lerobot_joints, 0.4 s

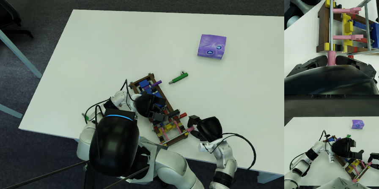R joints 35 -49 -25 -15 -9 -45 12, 179 -193 55, 4 66 -75, 69 53 50, 13, tips -27 76 127, -27 97 122, -56 44 53. L joints -40 21 -36 2 62 -55 37, 186 -89 124, -15 -77 -63, -59 -44 68, 16, tips 22 70 121, 27 98 122, 53 40 49. Camera -98 -164 902, 42 21 -88, 20 -97 -14
{"right_j1.pos": 35.2, "right_j2.pos": -49.0, "right_j3.pos": -25.2, "right_j4.pos": -14.6, "right_j5.pos": -9.3, "right_j6.pos": -44.7, "right_j7.pos": 12.3, "right_grip.pos": 14, "right_thumb_x.pos": -27.3, "right_thumb_y.pos": 76.5, "right_thumb_z.pos": 126.6, "right_index_x.pos": -26.9, "right_index_y.pos": 97.5, "right_index_z.pos": 121.6, "right_middle_x.pos": -56.1, "right_middle_y.pos": 43.9, "right_middle_z.pos": 53.3, "left_j1.pos": -40.3, "left_j2.pos": 20.9, "left_j3.pos": -35.6, "left_j4.pos": 2.0, "left_j5.pos": 62.3, "left_j6.pos": -55.3, "left_j7.pos": 37.4, "left_grip.pos": 17, "left_thumb_x.pos": 22.0, "left_thumb_y.pos": 70.0, "left_thumb_z.pos": 121.3, "left_index_x.pos": 26.8, "left_index_y.pos": 97.8, "left_index_z.pos": 122.2, "left_middle_x.pos": 52.7, "left_middle_y.pos": 40.3, "left_middle_z.pos": 48.7}

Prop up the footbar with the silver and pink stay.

{"right_j1.pos": 35.2, "right_j2.pos": -49.0, "right_j3.pos": -25.2, "right_j4.pos": -14.6, "right_j5.pos": -9.2, "right_j6.pos": -44.7, "right_j7.pos": 12.3, "right_grip.pos": 0, "right_thumb_x.pos": -27.3, "right_thumb_y.pos": 76.4, "right_thumb_z.pos": 126.6, "right_index_x.pos": -27.0, "right_index_y.pos": 97.6, "right_index_z.pos": 121.6, "right_middle_x.pos": -56.1, "right_middle_y.pos": 43.9, "right_middle_z.pos": 53.2, "left_j1.pos": -42.2, "left_j2.pos": 20.7, "left_j3.pos": -37.5, "left_j4.pos": -6.1, "left_j5.pos": 61.7, "left_j6.pos": -52.0, "left_j7.pos": 26.2, "left_grip.pos": 0, "left_thumb_x.pos": 22.0, "left_thumb_y.pos": 70.3, "left_thumb_z.pos": 121.2, "left_index_x.pos": 26.9, "left_index_y.pos": 98.2, "left_index_z.pos": 122.3, "left_middle_x.pos": 52.7, "left_middle_y.pos": 40.3, "left_middle_z.pos": 48.7}
